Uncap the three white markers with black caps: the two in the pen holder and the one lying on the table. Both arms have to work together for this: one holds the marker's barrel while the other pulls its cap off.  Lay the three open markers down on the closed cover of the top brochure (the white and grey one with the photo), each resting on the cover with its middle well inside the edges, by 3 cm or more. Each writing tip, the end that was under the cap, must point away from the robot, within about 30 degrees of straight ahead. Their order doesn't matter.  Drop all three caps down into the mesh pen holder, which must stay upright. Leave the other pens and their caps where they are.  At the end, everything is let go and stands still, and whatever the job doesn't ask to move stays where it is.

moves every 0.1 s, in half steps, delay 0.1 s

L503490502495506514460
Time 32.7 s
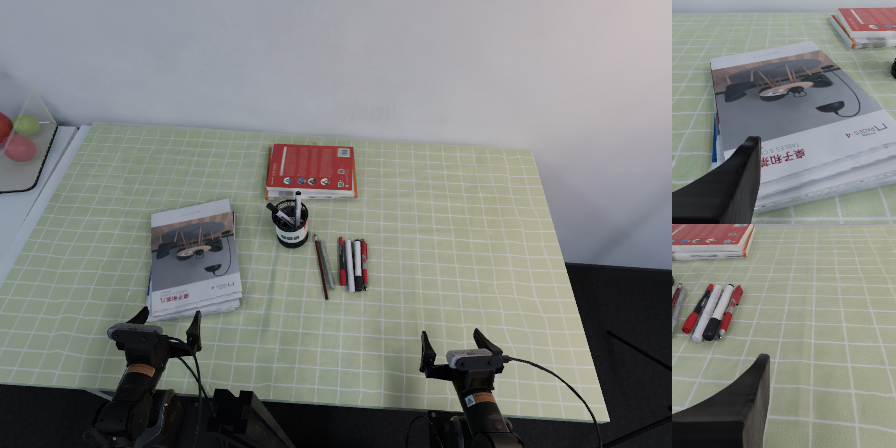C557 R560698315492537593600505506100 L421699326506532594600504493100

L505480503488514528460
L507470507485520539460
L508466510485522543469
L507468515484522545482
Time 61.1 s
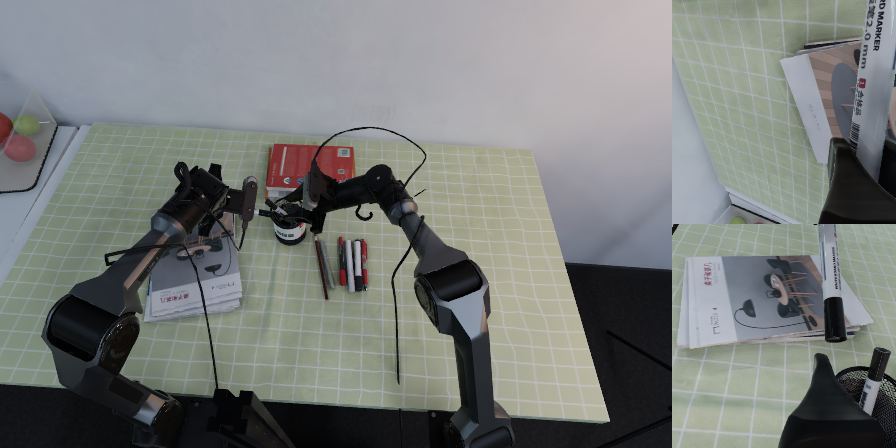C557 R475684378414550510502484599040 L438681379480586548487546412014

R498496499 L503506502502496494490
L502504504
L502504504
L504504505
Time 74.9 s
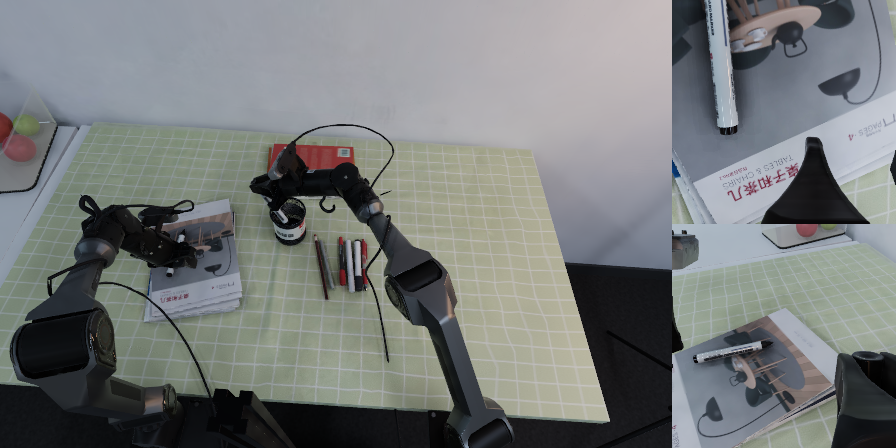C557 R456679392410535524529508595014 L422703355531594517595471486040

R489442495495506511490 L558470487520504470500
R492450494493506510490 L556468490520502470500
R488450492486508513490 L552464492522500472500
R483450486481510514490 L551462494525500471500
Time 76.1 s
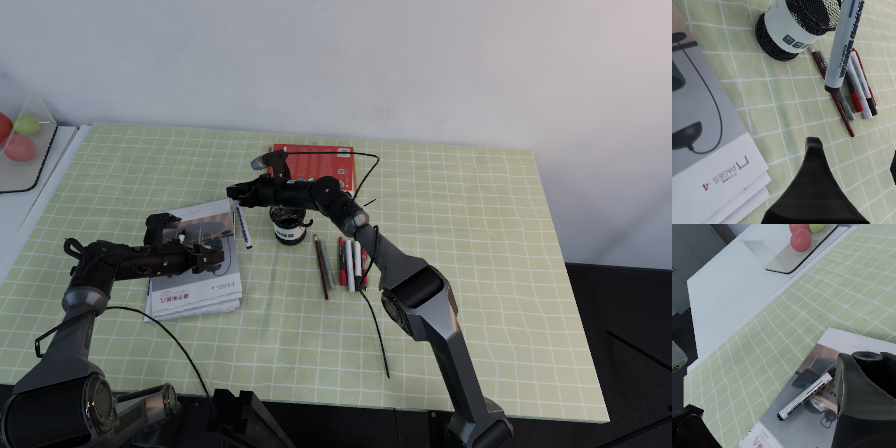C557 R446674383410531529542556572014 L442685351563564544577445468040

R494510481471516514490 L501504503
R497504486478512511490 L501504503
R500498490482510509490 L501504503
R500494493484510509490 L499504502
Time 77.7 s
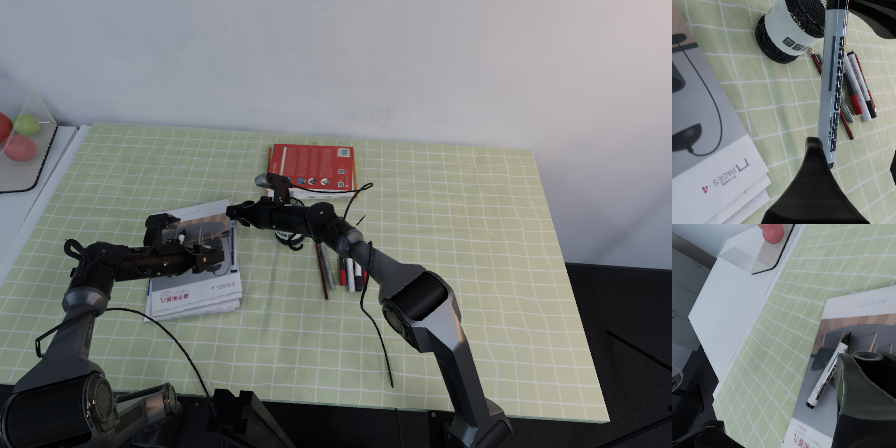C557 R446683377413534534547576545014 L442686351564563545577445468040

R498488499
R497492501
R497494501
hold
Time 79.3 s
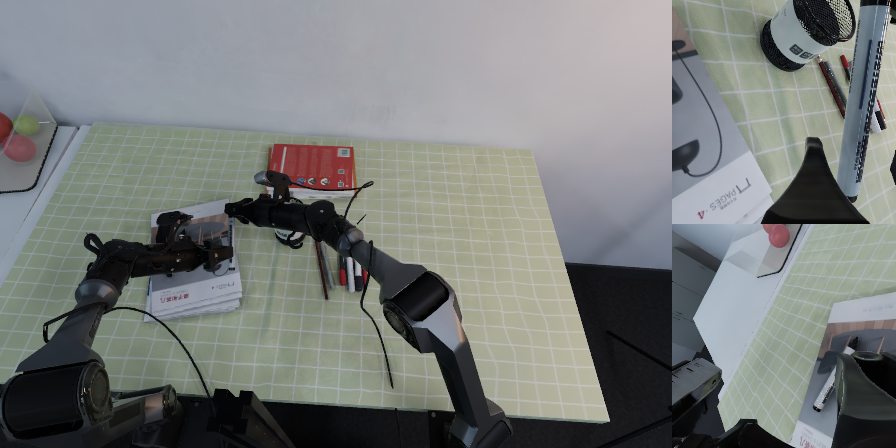C557 R445680377412533534546576546014 L445690356562563546578445470040

L518512510
L516510509
L516510509
L511506505
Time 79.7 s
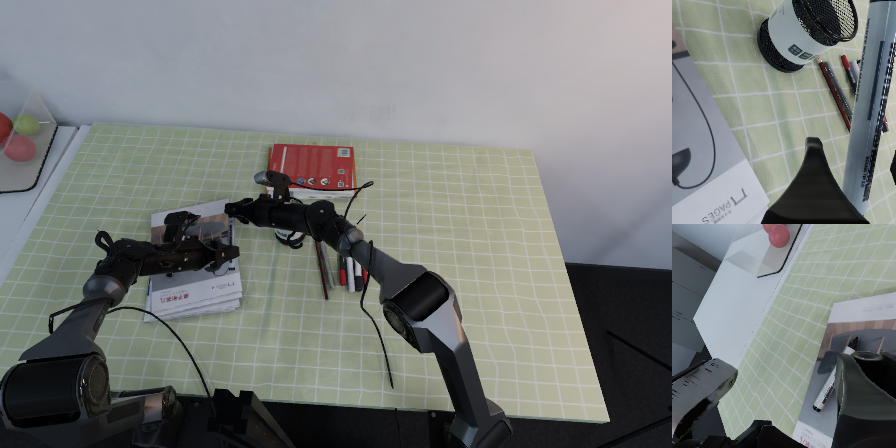C557 R445680377412533534546576546014 L448693358562563546578445470040

L510506502
L510506502
L510504502
L509500501
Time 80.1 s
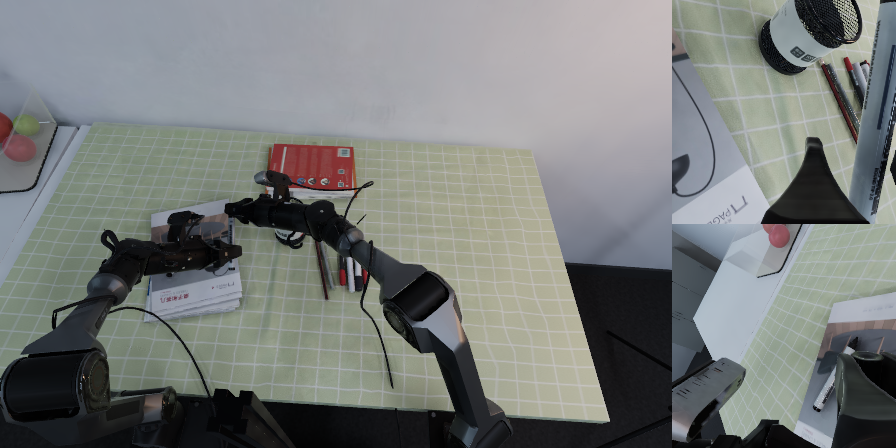C557 R445680377412533534546576546014 L449694359562563546578445470040

L506498499501502498460
L506498499503502499460
L506498499501502498475
L503500499500502500487
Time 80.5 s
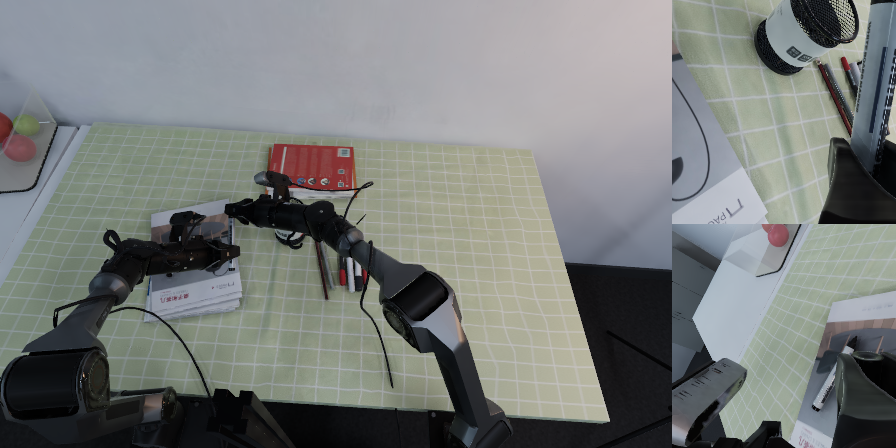C557 R445681377412533534546576546014 L449694359563562546577444470014

L500500500502500501487
L500500500502500501487
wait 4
R501490513 L501508484
R499482526 L502516470
R499472536 L502524458
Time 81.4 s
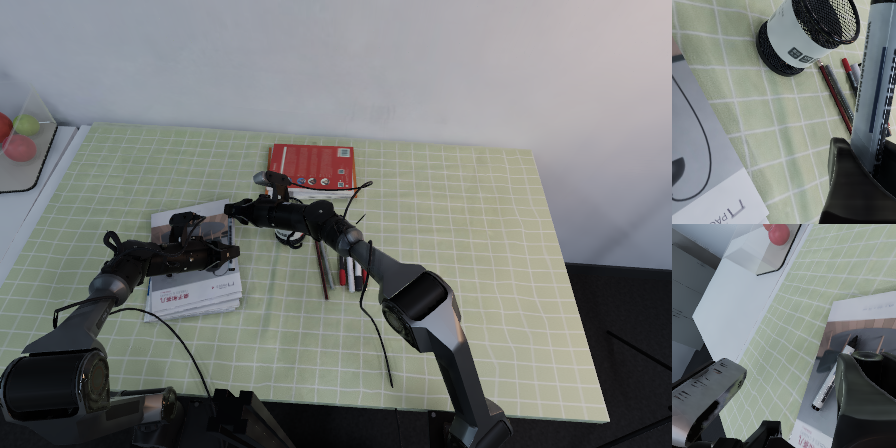C557 R444681377412533533546575547014 L449694359562562548578445471014

R506462551501506503490 L506530449499506502490
R513454565499512504490 L511536439498512503490
R525446580500518507490 L515542430497518505490
R535438597502524508490 L521548420498524506490
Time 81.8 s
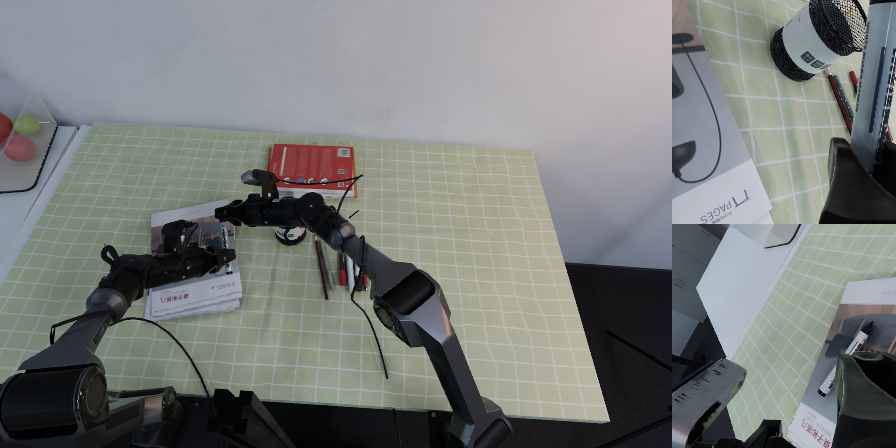C557 R439682375410537522543574551014 L446695357558559555579443478014

R545430611502530511490 L527552412497528508490
R547462576506518495490 L510538451486524513490
R538520529509504472490 L495516497477520516490
R537560506510498458490 L479514517468518522490
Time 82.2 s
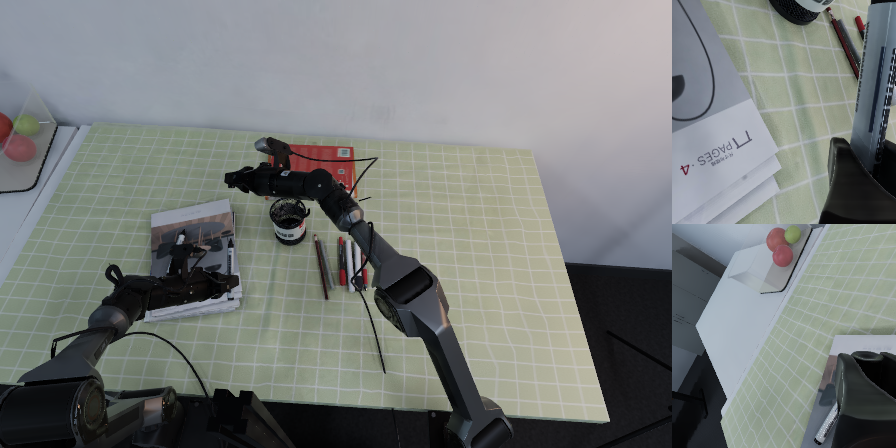C557 R447671390413535535549573548014 L448704346560567543580447470014

R542570502510496454490 L470520523462514527490
R552560509510500454490 L457522524462508530490
R560554512510502454490 L447524527464504534490
R568548518510504454490 L438524530467500538490
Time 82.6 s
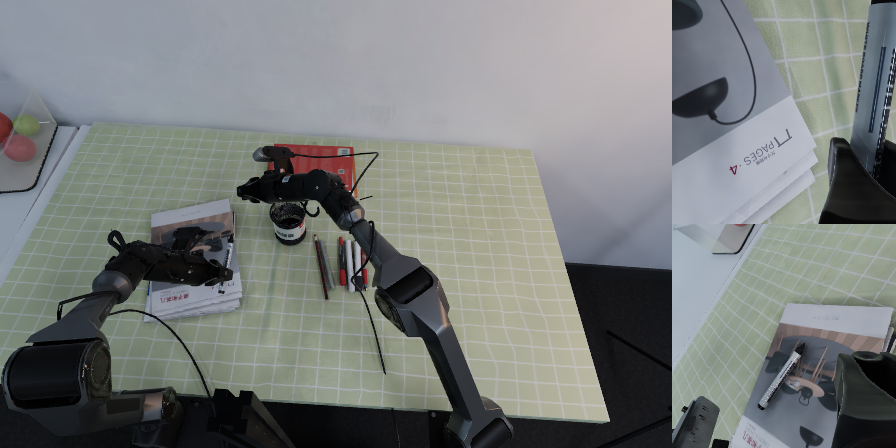C557 R452681389422553533562558553014 L443707351552581527585454474014

R570548522511506456490 L432522531470496540490
R570552522510506461490 L427518532474492541490
R567556522509506462490 L424516535477490540490
R562560519509504465490 L423512537482488541490
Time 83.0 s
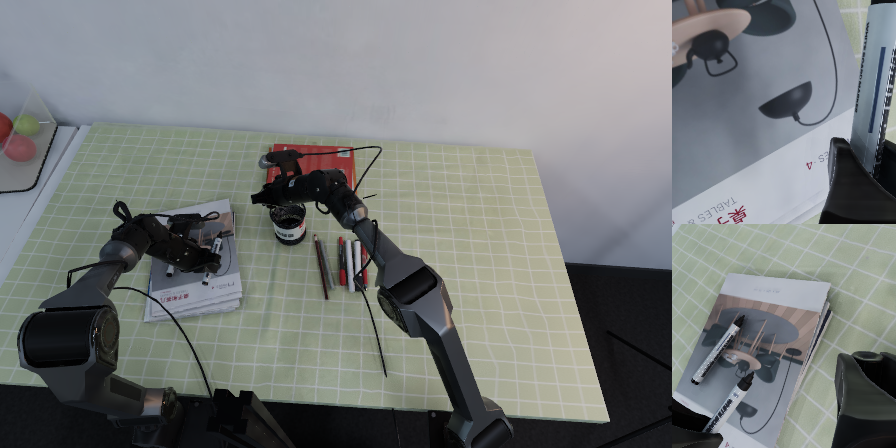C557 R463690391438569537575537555014 L431711358530594514594473482014

R559562517509504470490 L422508539484486540490
R549566514507502476490 L429510536488484535490
R537558516510502482490 L440512531491486530490
R526542515508502488490 L456510521494490523490
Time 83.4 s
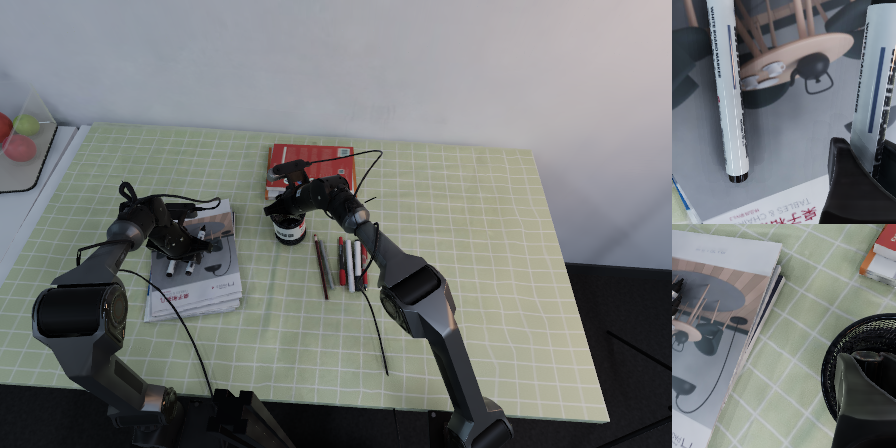C557 R470700391449577538579526555014 L420713363512599509599489489014

R517520514509500494490 L471516514496492517490
R510504514507500497490 L478520511496494512490
R508498513508500498490 L482522512499494509490
R508496513506502499490 L485516511500496507490
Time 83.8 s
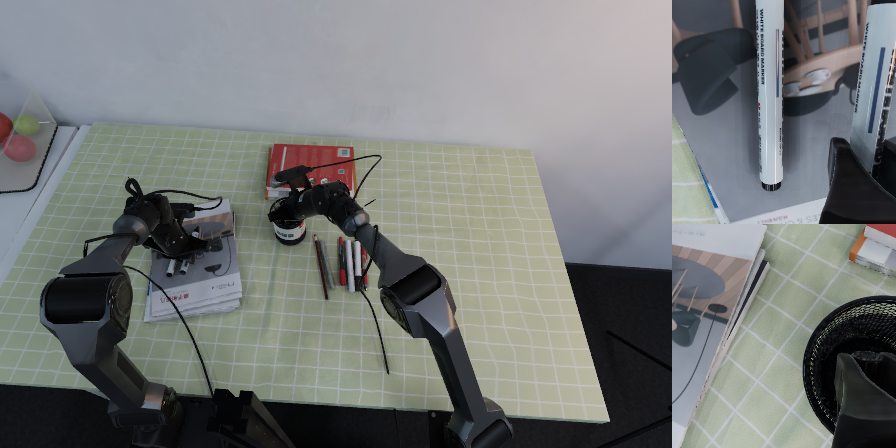C557 R471704391451578538580523555014 L416717365504600505600496492014

R508498513506502499490 L490514510504496505490
R506498512506502499490 L493514507
R506496509 L494516505
R505498506 L495518504
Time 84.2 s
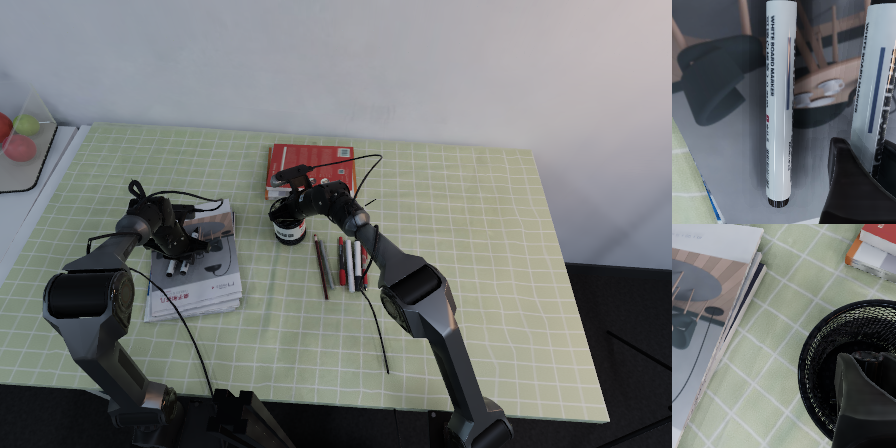C557 R472704392451578540580522556014 L415720366503600506600498493014

L496520502
L496514502
L496508502
L496504502
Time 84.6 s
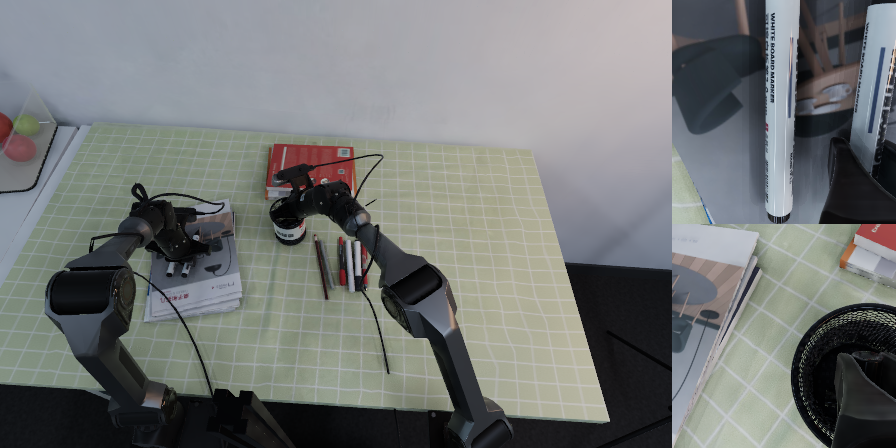C557 R472704393452578541581521555014 L415722366503600506600498493014

L496502502
L497502501
L497500501
hold
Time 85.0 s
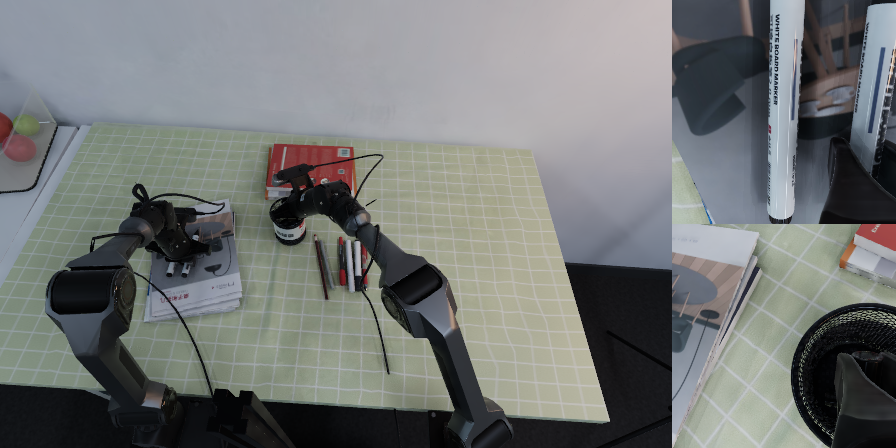C557 R472704393452578541581521555014 L415723366502600506600499494014

hold
hold
R498500499500500500514 L500500500500500500517
R498500499500500500514 L500500500500500500517
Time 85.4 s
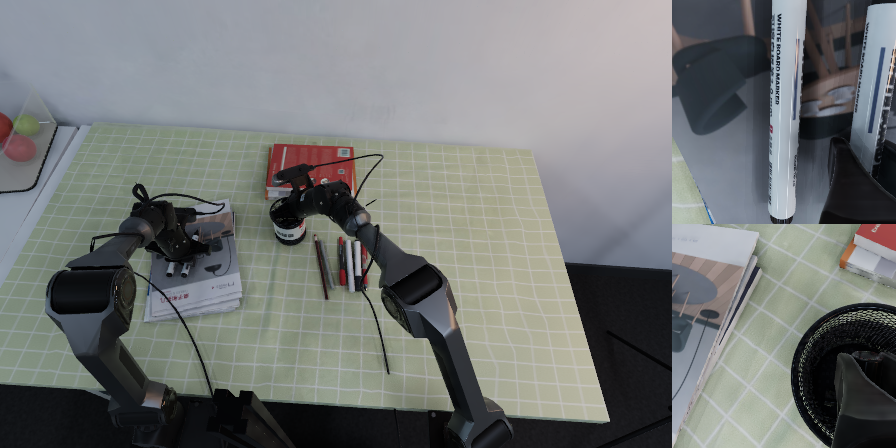C557 R472704393452578541581521555015 L415723366501600506600499494015

R498500499500500500511 L500500500500500500513
hold
hold
hold
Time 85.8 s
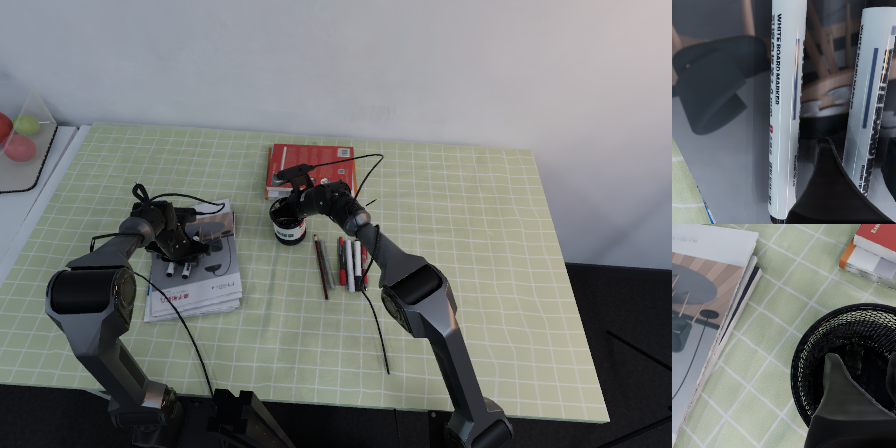C557 R472704393452578541581521555027 L415723366501600506600499494029

hold
R508482488498502499500 L500478500
R519462479495504497500 L500454500
R532456464489512495500 L500434500
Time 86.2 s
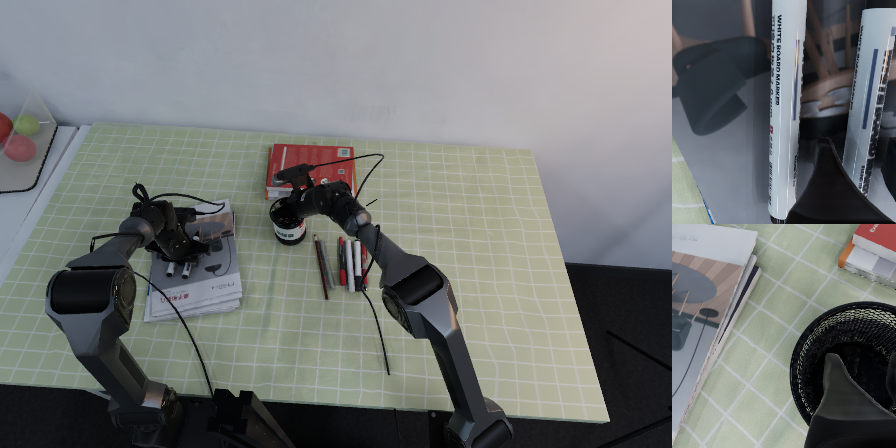C557 R473702392452578541581520555027 L415722366501600507600499494029

R540460452484516491500 L499422497
R548476445481522489500 L499444497
R553490444477526487500 L498468496
R553508444479528485500 L498484496
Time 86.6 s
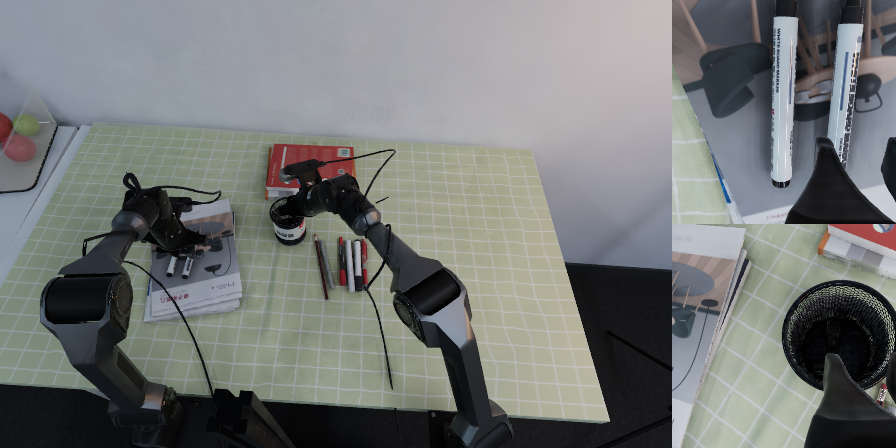C557 R480694386460582541586520546027 L415713367501600507600499493029

R555520448480528486500 L498488496
R554534450485526487500 L498488499
R553544452485526487500 L498488499
R549548454489524488500 L498490499
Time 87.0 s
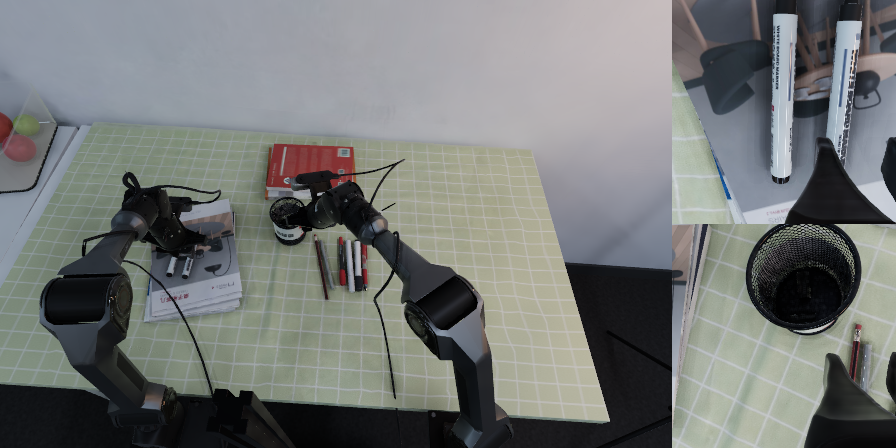C557 R489697378472588538594516531027 L415713366501600506600499493029

R548548455491524489500 L498492499
R548544455492522490500
R548542455494520491500
R549540454496520492500
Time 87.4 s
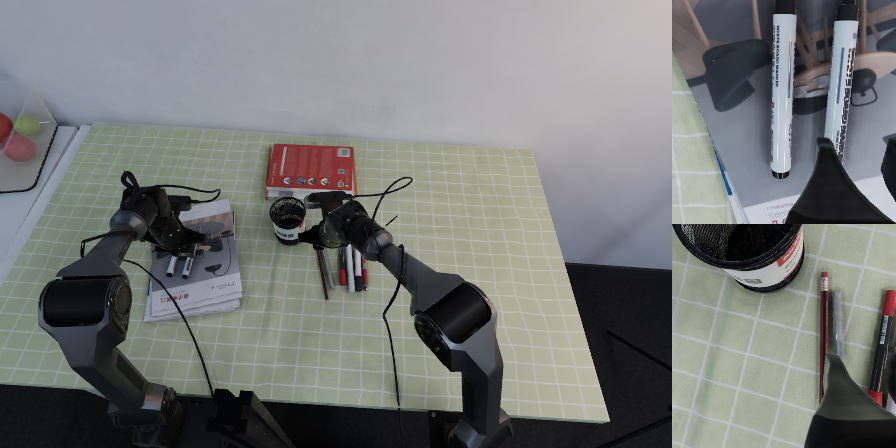C557 R498704370483592536598510519027 L415711366501600507600499493029

R547540453496518492500
R547540453496518492500
R547538450496516492500
R545536453496514492500
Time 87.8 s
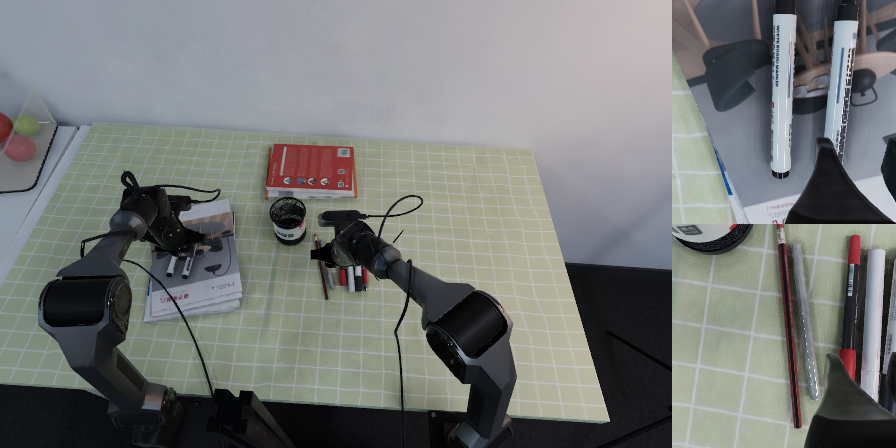C557 R508711360493594535600505508027 L415711366501600507600499493029

R538530459497512493500
R531524466498510496500
R519516479499508497500
R515514481499506497500
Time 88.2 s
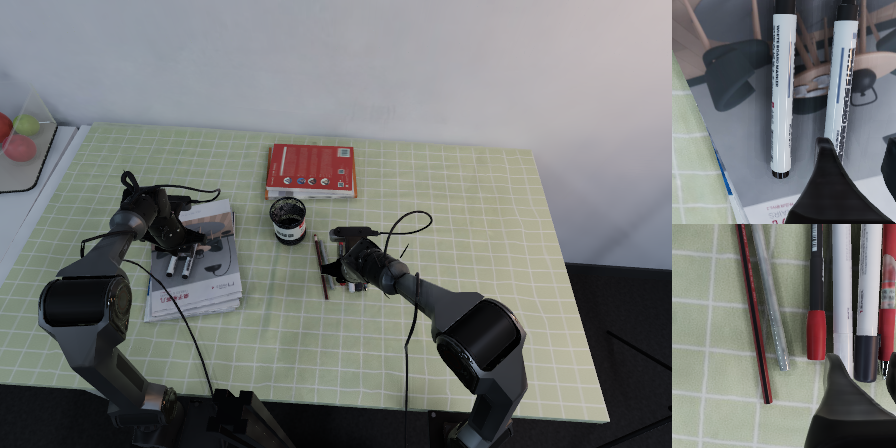C557 R514715354497594534600502502027 L415711366501600507600499493029

R514512483498506496500
R515512481498504496500
R514512483
R513512485497504498500
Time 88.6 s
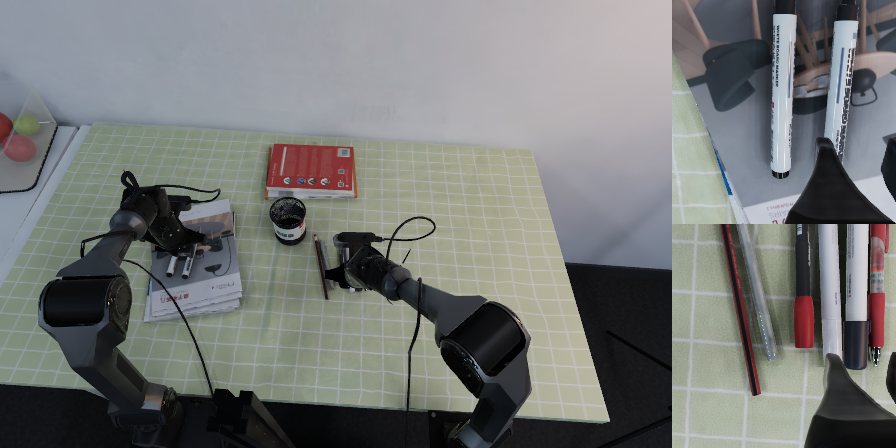C557 R515716352499594534600501501027 L415711366501600507600499493029

R512512486
R513512485
R512510486499504497500
R508508491
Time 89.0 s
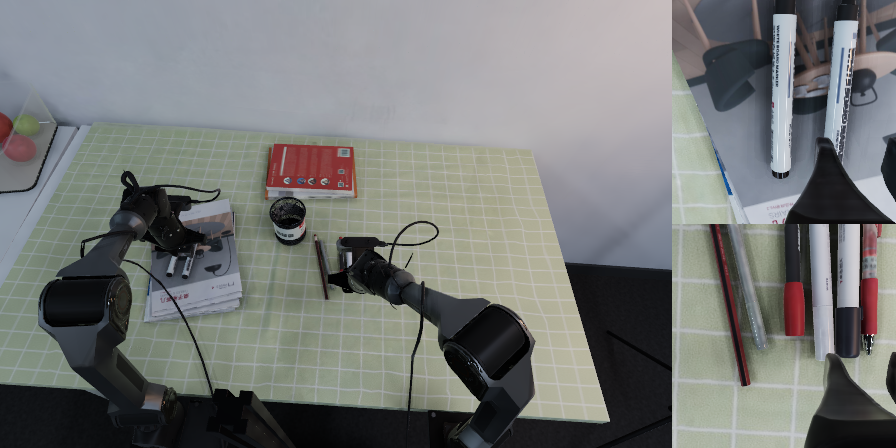C557 R518718350500594533600500500027 L415711366501600507600499493029

R505506496
R502504497
R502504497
R502504497
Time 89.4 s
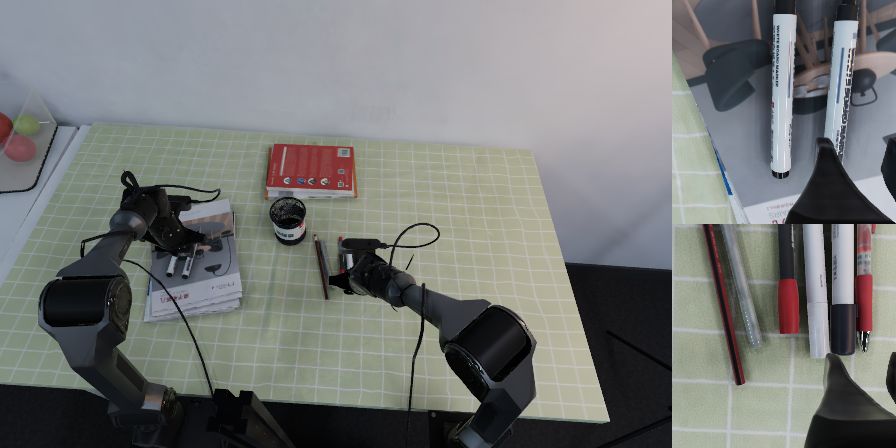C557 R518718350500594534600500499027 L415711366501600507600499493029

R502504497
R501504498
R501504498
R503504499
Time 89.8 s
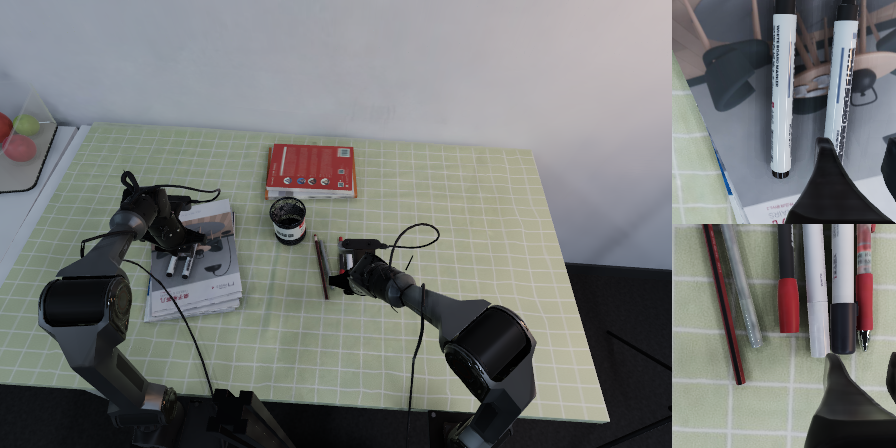C557 R518718350500594534600500499027 L415711366501600507600499493029

R501502498
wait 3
R502516518500502500481
R501530537503502499481
R497534539504502501491
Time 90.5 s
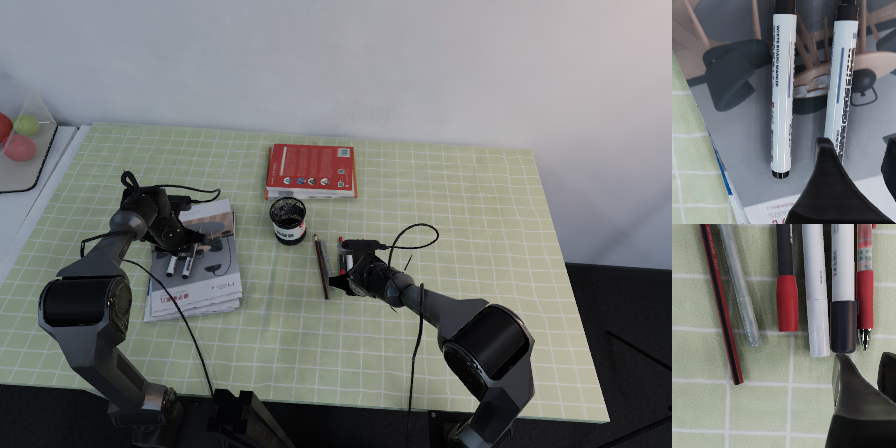C557 R518721350502595532600498499008 L415711366501600507600499493029

R495528535508500503500
R492522526507500505500
R492520519504500505500
R495514511
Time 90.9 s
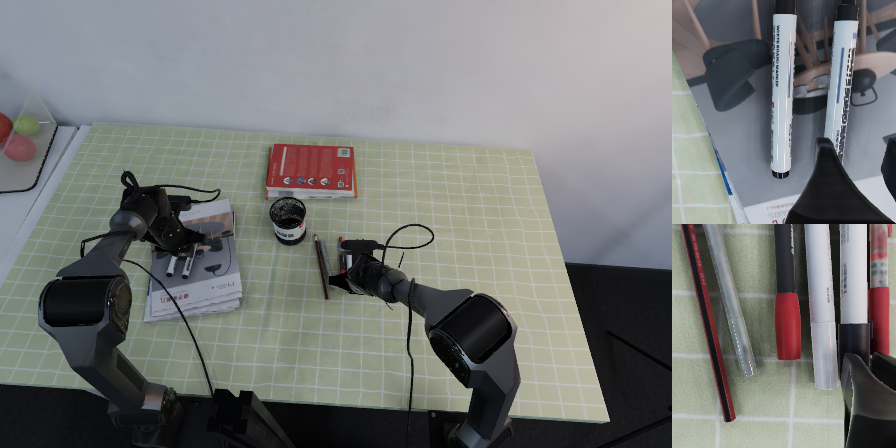C557 R518725353502594534600498499007 L415711366501600507600499493029

R497510508
R499510494
R499510480
R498510467
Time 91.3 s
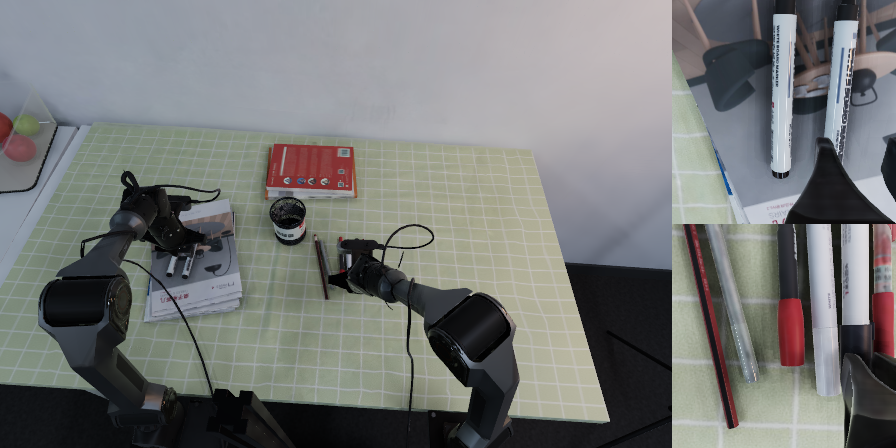C557 R518725354501593535600499498007 L415711366501600507600499493029

R500510458
R500510454
R501512452
R503512451
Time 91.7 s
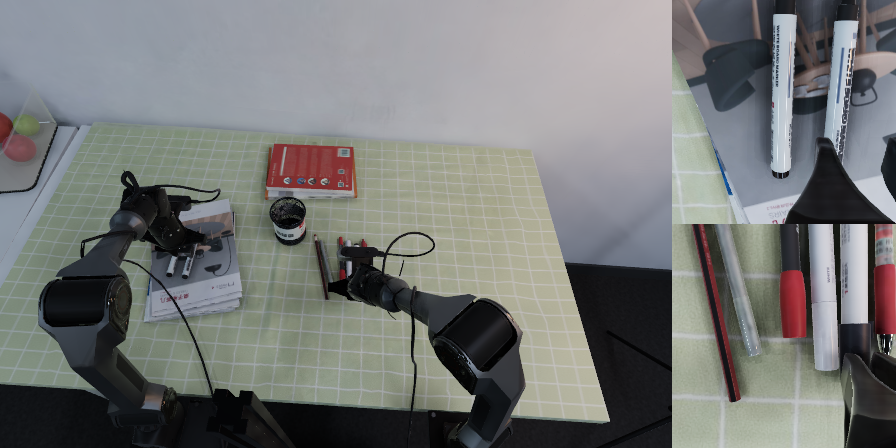C557 R517725348500593537600500498007 L415711366501600507600499493029

R503510451
R503510463
R506510477
R506492487
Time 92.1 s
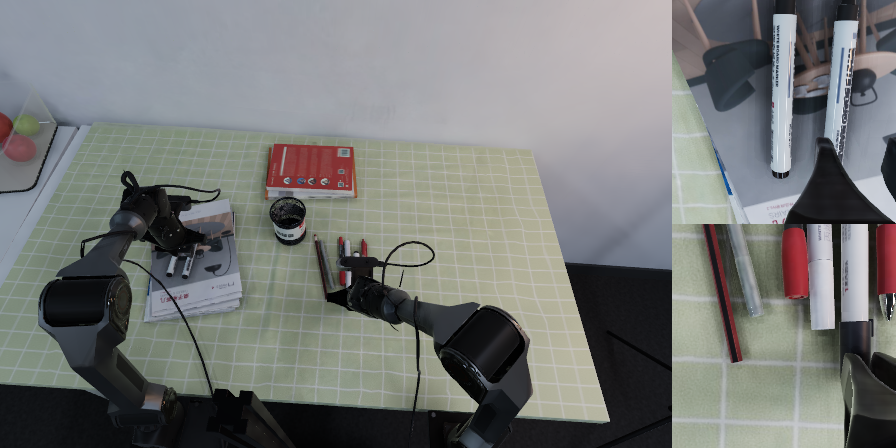C557 R517725344500593537600500498007 L415711366501600507600499493029

R505474489
R505468486498502499520
R501466488500500500520
R496474495501500503510
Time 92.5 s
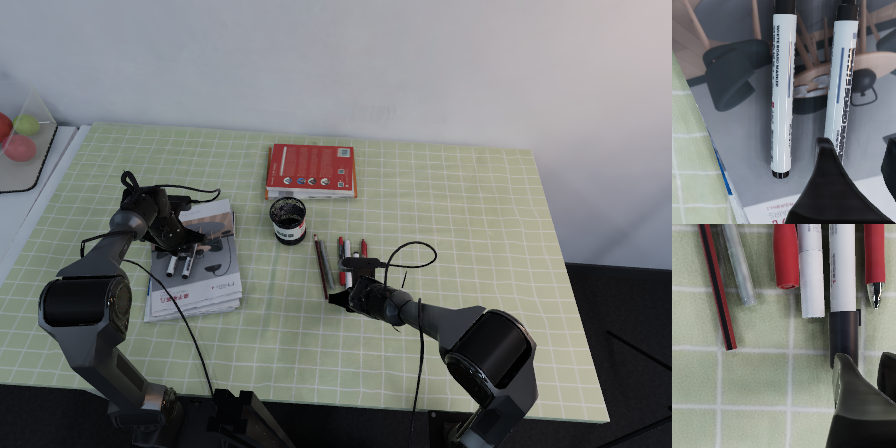C557 R518722342502593535600499497026 L415711366501600507600499493029

R494482498
R494488501
R493488503
R492488504
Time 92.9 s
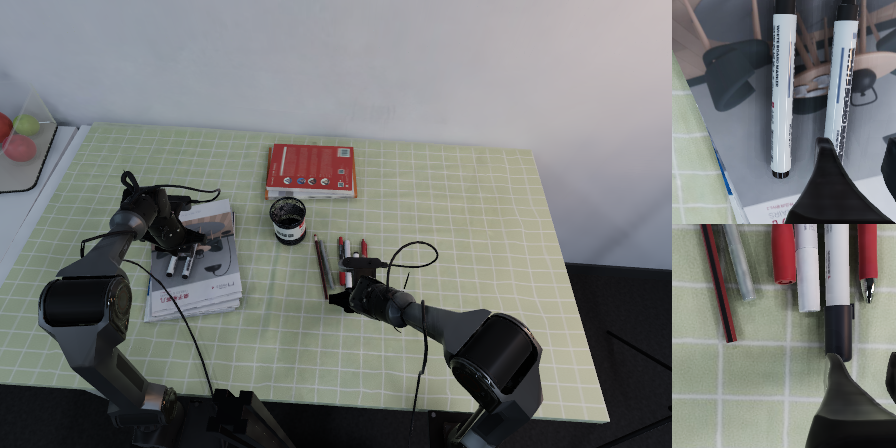C557 R518722341502594535600499497027 L415711366501600507600499493029

R492490504
R495490504
R496494502
R499496502
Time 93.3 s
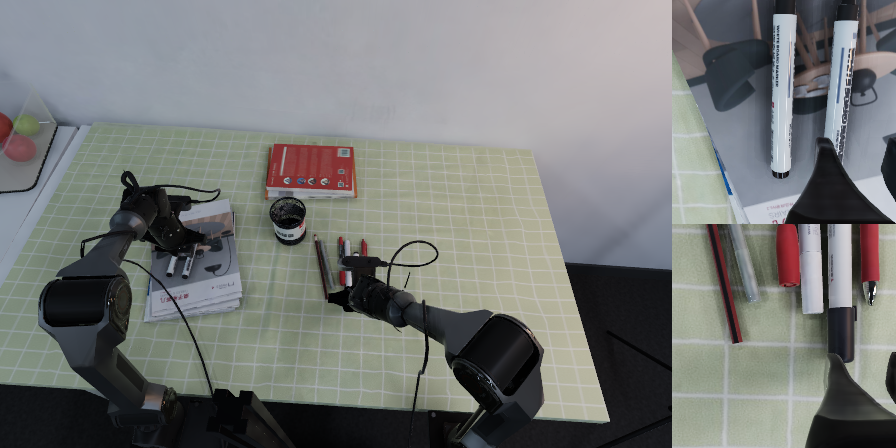C557 R517720341500593535600500498027 L415711366501600507600499493029

hold
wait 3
R498514513
R498526523501498498500
R498528523
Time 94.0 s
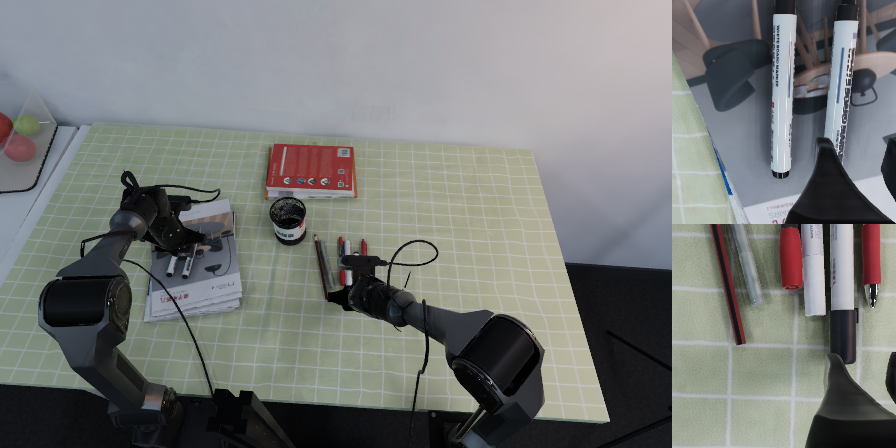C557 R517721342500593535600500497027 L415711366501600507600499493029

R499532519
R500530514
R499526512
R502524508
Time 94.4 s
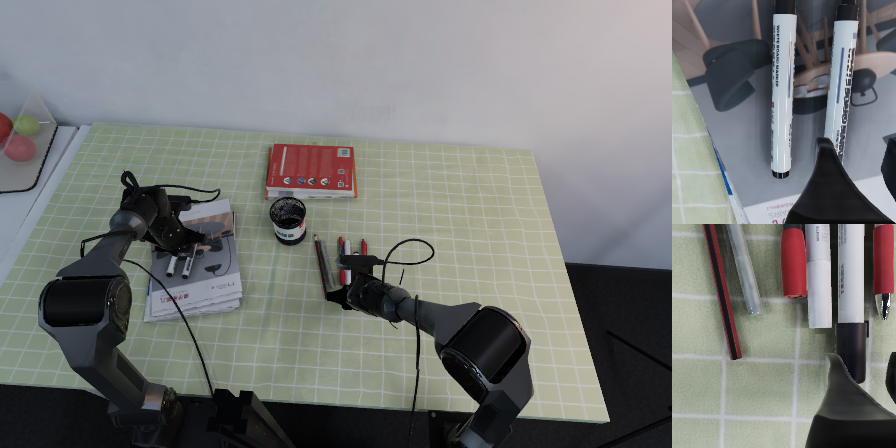C557 R517725344501594535600499499027 L415711366501600507600499493029

R502526504
R503528502
R504526501
R507526497
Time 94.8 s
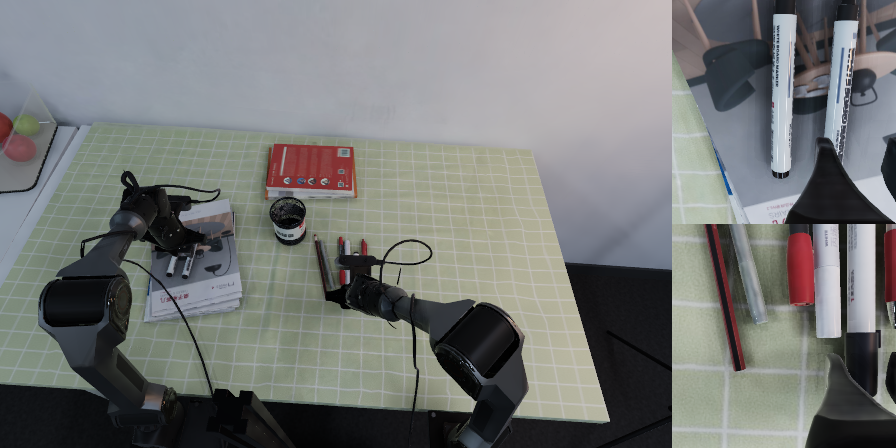C557 R516726345500593536600500499027 L415711366501600507600499493029

R508528496
R508524496497500498495
R508520496497500498495
R508518496498500499494
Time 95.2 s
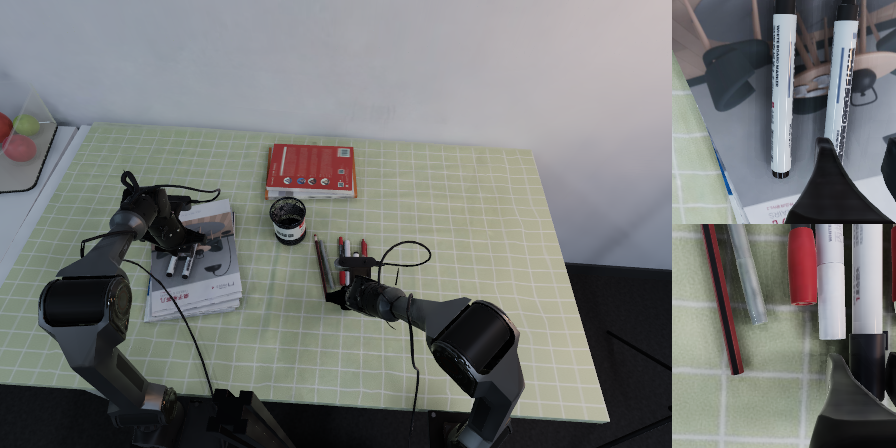C557 R516728345500593536600500499024 L415711366501600507600499493029

R507516497
R508516496498500499494
R508516496
R508514496498500499482
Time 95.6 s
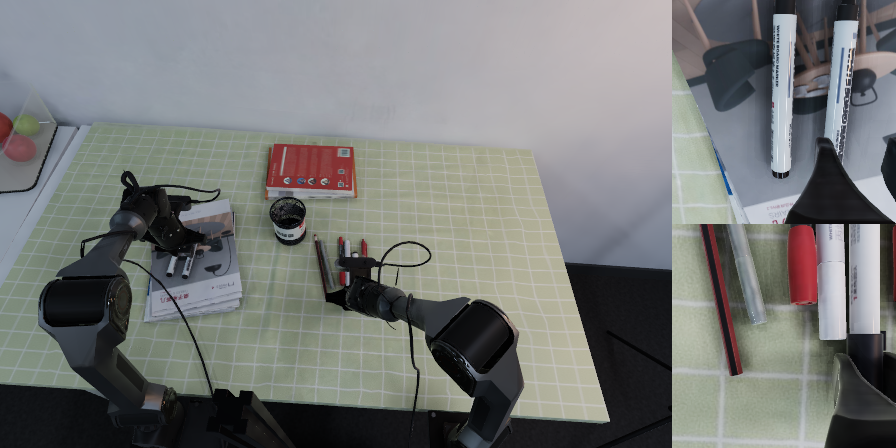C557 R516729345500593537600500499018 L415711366501600507600499493029

R508512496498500499482
R506512495497500498483
R506512495497500498483
R506512495497500498483
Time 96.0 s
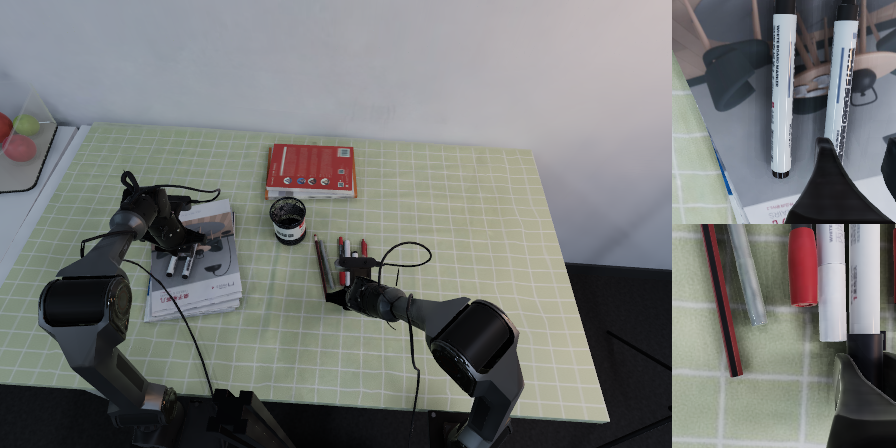C557 R516729346500593537600501499017 L415711366501600507600499493029

R506510495
R506510495
R506510495
R506510495
R506510495
R506510495
R506510495
R506510495
R506510495
R506510495
R506510495
R506510495
R506510495
R508482498494502498490
R510454500491500496490
R507434500486494495490
R498416503485488497490
R487418508491474499490
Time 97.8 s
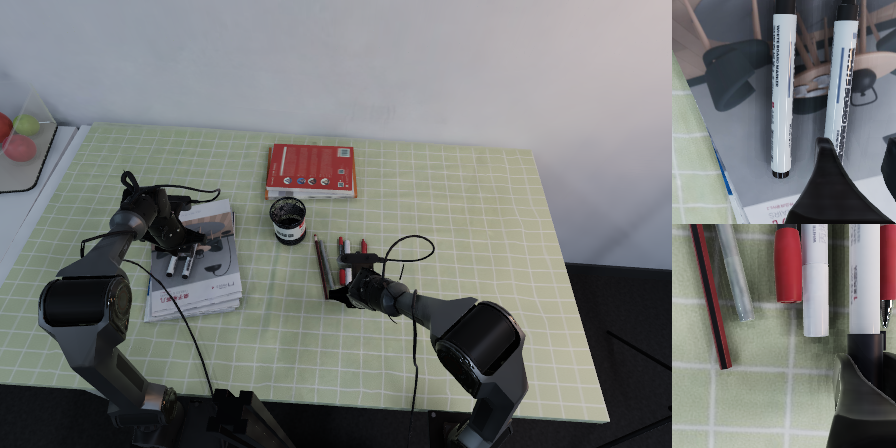C557 R518724345502596529600497501017 L415711366501600507600499493029

R484428509498466499490
R484442513507458497490
R483450515513454495490
R480452518518452495490
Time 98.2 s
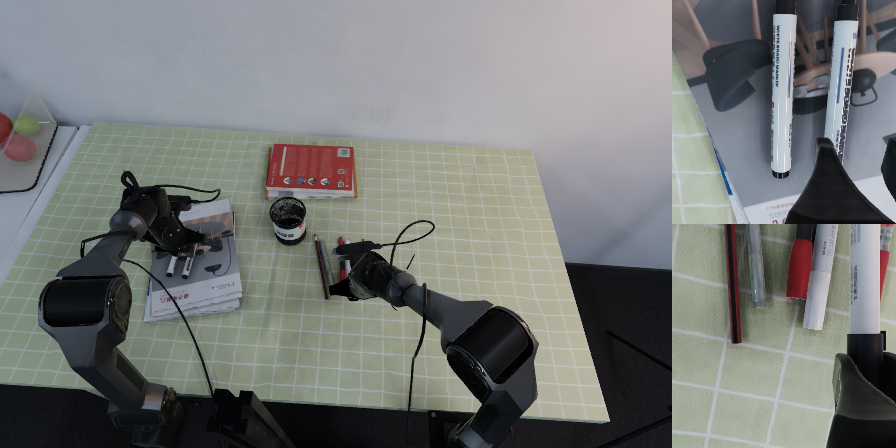C557 R518717346500596528598494519017 L415711366501600507600499493029

R479452520521450495490
R478450521522448493490 L522498496500510493511
R480452518523448492490 L545496492499520487511
R480454515523448492490 L561494486501528481506
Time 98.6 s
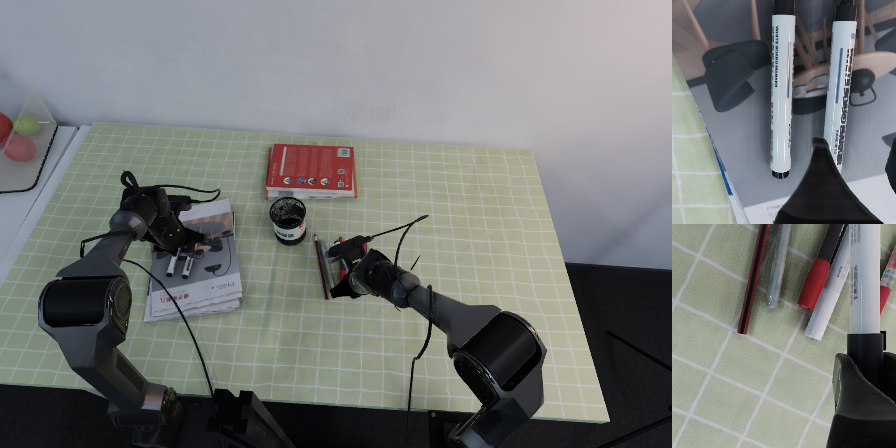C557 R516713348496594535588487545017 L416711366503600507599498490039

R480454515524448490490 L572494480500532478500
R479454512524450490490 L575494476502532477500
R478452511524450490490 L575492476502532477500
R478452511525450488490 L573492475502532477500
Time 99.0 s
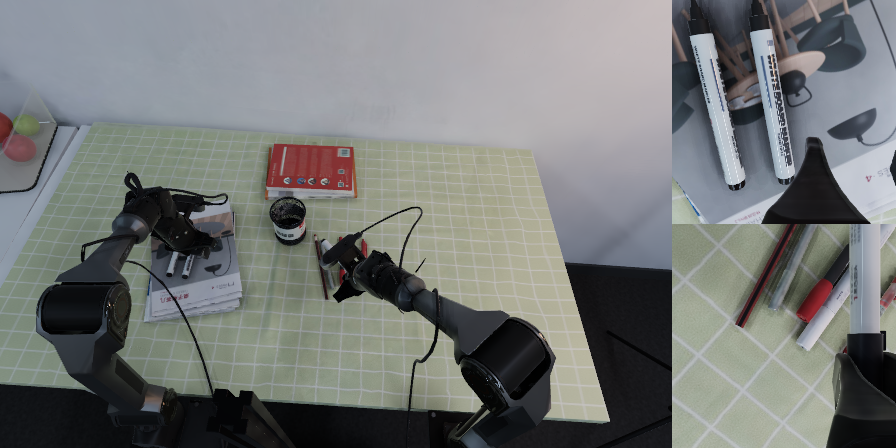C557 R515709350492590542572476565017 L427709364516598508595487473039

R478452511525450488490 L574490474503532478500
R478450511526450487490 L573488472504530476500
R477450508526450487490 L573488472504530476500
R477450508526450487490 L571486471504530476500
